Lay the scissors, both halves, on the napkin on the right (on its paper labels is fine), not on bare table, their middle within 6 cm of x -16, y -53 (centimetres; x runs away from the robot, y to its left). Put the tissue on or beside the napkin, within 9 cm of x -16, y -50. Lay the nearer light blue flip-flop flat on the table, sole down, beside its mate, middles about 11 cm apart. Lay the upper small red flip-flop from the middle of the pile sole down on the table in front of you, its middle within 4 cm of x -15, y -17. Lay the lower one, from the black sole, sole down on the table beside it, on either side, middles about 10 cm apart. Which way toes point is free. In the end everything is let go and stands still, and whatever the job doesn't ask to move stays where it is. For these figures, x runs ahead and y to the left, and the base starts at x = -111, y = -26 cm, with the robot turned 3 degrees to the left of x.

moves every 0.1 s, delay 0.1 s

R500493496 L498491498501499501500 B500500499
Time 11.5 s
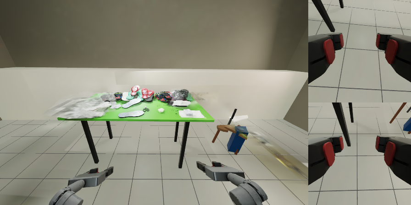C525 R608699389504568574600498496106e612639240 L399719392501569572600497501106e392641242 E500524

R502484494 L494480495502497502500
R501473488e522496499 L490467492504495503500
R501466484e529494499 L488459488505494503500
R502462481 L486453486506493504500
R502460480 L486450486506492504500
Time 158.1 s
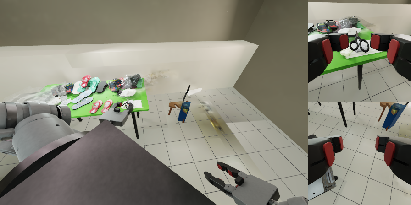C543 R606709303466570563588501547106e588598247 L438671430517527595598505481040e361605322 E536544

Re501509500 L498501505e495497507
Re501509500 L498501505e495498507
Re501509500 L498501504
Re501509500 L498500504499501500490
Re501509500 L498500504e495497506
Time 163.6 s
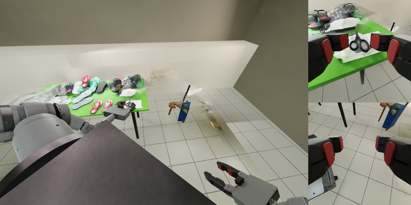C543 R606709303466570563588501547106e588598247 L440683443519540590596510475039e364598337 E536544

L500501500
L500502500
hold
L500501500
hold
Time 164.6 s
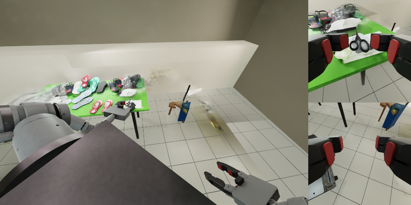C543 R606709303466570563588501547106e588598247 L439683444518539590597511476039e365599336 E536544

L500501500
L500502500
hold
L500501500
hold
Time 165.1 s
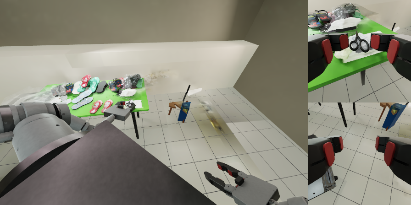C543 R606709303466570563588501547106e588598247 L439684444518539590597511476039e365599336 E536544

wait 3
L500499500
L500497500
L500498500499501500540
L500500500499500501540
L500499500500500501540
L500499500500500500535
L500500500500500500540
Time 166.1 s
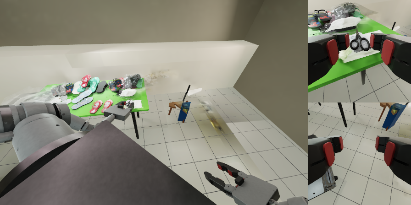C543 R606709303466570563588501547106e588598247 L439684444518540590596511476094e365599337 E536544

L500500500500500500514
hold
L500499500500500500509
hold
hold
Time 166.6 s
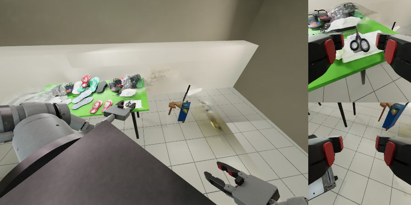C543 R606709303466570563588501547106e588598247 L439684444518540590596511476106e364597338 E536544

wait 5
L500494500
L500488500
L500477500
L499470500
L499466501
L499466500
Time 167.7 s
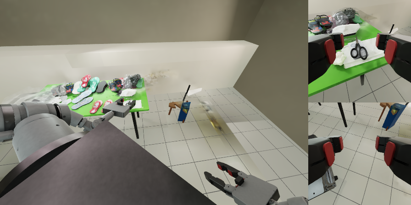C543 R606709303466570563588501547106e588597246 L440669444519540590596510475106e363588342 E536544

L499470499
L499475499
L498488499e503481509
L499495500e503490506
hold
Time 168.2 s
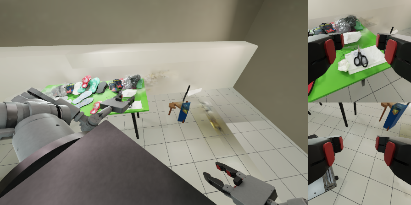C543 R601713300465570562588501548106e583600244 L434665441518540590596511476106e358582344 E536544

hold
hold
hold
hold
hold
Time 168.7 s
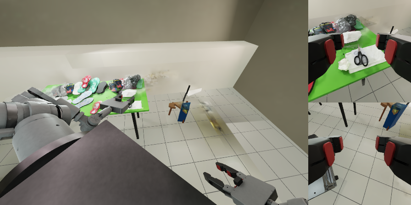C543 R601713301465570562588501548106e584600244 L434665441518540590596511476106e358581345 E536544

hold
hold
hold
hold
hold
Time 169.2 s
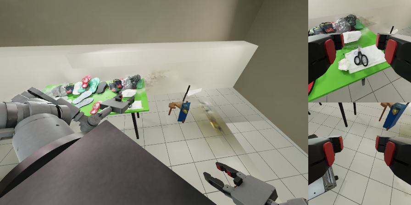C543 R601713301465570562588501548106e584600244 L434665441518540590596511476106e358581345 E536544

hold
hold
hold
hold
hold
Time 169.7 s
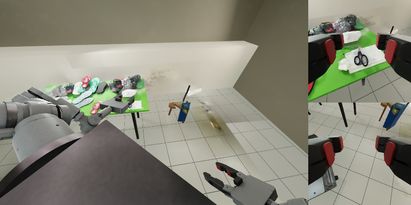C543 R601713301465570562588501548106e584600244 L434665441518540590596511476106e358581345 E536544

done
